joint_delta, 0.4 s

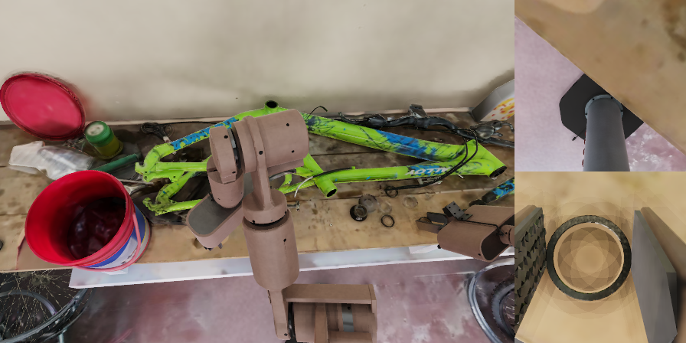R joints -55 82 38 -100 20 88 29, 448 -79 31, 43 23 -87, 48 -88 0, 34. L joints -129 -106 85 -103 25 138 -29, 431 420 132, 2 1 -100, 67 -74 0, 81. Camera 257 399 734, 45 -6 -89, -7 -100 3

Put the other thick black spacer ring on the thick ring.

R606645432713518439553489 L500500500500500500500499
